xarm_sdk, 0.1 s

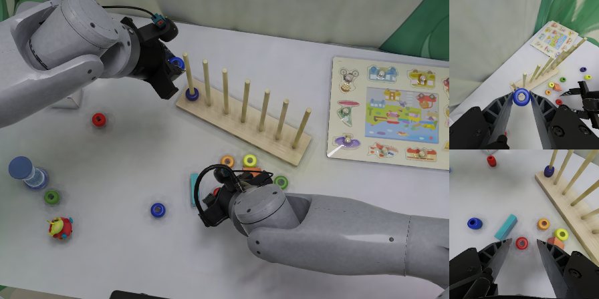R 306 1 53, 36 34 -87, 68 -73 0, 43. L 453 103 247, 34 -38 -86, -75 -67 0, 28. Camera 81 -39 1092, 28 4 -96, 16 -99 0
right.set_servo_cartesian([306.3, 1.1, 52.6, -179.9, -29.9, 43.1])
right.set_gripper_position(470)
left.set_servo_cartesian([453.3, 103.5, 247.0, -179.9, -30.7, -48.3])
left.set_gripper_position(301)

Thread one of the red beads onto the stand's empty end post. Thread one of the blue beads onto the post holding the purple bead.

right.set_servo_cartesian([304.3, 2.1, 46.7, -179.9, -30.0, 43.6])
right.set_gripper_position(481)
left.set_servo_cartesian([468.4, 99.8, 249.4, -179.7, -30.3, -46.9])
left.set_gripper_position(0)
